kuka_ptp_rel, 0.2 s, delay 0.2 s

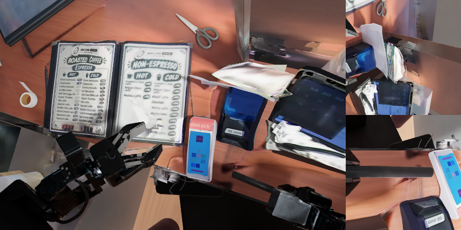R joints 27 -59 30 -154 -28 67 -3, 144 -138 76, 21 40 -89, 88 -48 -1, 17. L joints 25 53 13 -145 67 49 -15, 320 132 267, 43 -79 -44, -76 -58 30, 60. Camera 291 -59 871, 11 22 -97, -12 -97 -23

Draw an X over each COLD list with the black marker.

R: PTP_REL {A1 -0.90, A2 0.53, A3 3.12, A4 4.37, A5 1.93, A6 -3.57, A7 0.35}
R: GRIP(0.5)
L: GRIP(60.3)
